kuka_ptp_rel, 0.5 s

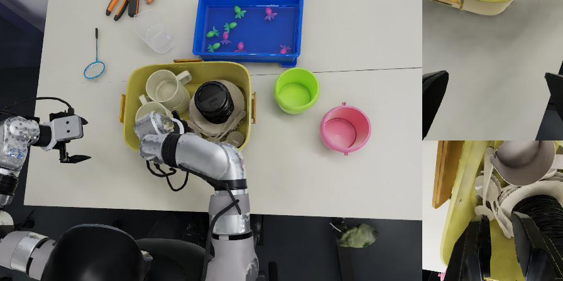R joints -109 -17 95 11 15 57 76, 278 -12 143, 2 -22 -97, 91 40 -7, 25. L joints -77 93 -69 2 -33 18 -75, 267 246 194, 5 -34 -94, -98 -20 2, 83. Camera 149 -200 874, 16 18 -97, 1 -98 -18

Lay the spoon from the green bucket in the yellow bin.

R: PTP_REL {A1 -12.96, A2 -22.78, A3 4.75, A4 -25.63, A5 6.53, A6 -1.02, A7 0.18}
R: GRIP(80.7)
L: GRIP(83.1)
